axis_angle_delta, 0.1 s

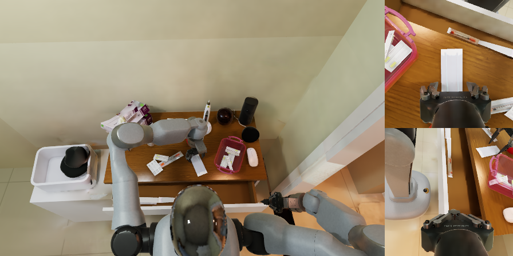R 178 -344 62, 26 46 -85, 96 -8 25, 0. L 434 -37 17, -10 -4 -99, -34 94 0, 73. Camera -100 25 1240, 52 -3 -85, -5 -100 1

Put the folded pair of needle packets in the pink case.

right rotation: -0.18 -0.92 0.35 0.1; gripper: 0.0
left position: -0.1 0.0 1.2; rotation: 0.53 0.47 -0.70 0.1; gripper: 7.3
